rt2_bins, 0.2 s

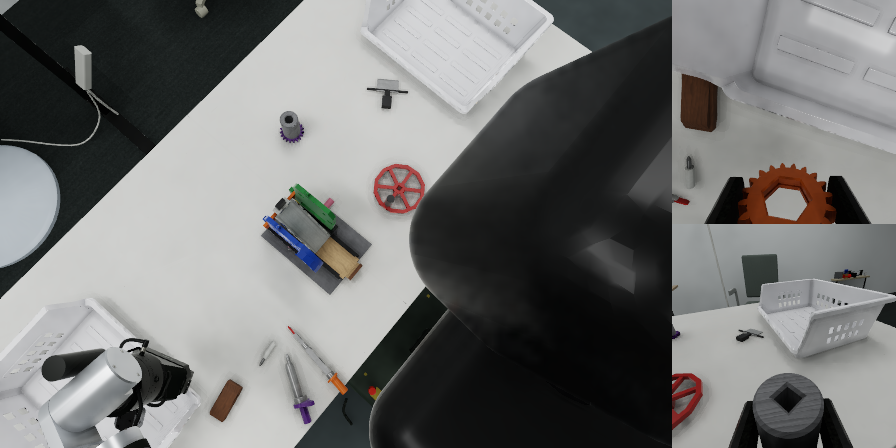R 63 -372 119, 90 -39 -17, -40 -92 0, 44. L 329 404 103, -7 -3 -100, 93 35 -8, 62. Camera 170 86 932, 13 -14 -98, -75 -66 0

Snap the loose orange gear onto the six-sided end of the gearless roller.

0 128 128 128 128 128 128 255 130 122 130 126 126 128 196
